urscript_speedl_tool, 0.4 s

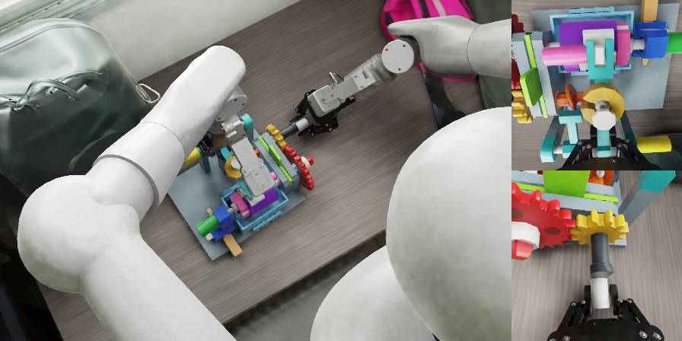R 92 1185 499, -68 69 -25, -54 -25 80, 23. L -61 1099 414, 0 100 0, -83 0 -56, 14. Camera 1220, 0 95 32, 100 0 0

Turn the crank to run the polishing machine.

speedl(in_tool([0.004, 0.023, -0.006, 0.00, 0.00, 0.00]), a=5) # right
rq_move(177) # right
speedl(in_tool([0.000, 0.004, 0.000, 0.00, 0.00, 0.00]), a=5) # left
rq_move(230) # left
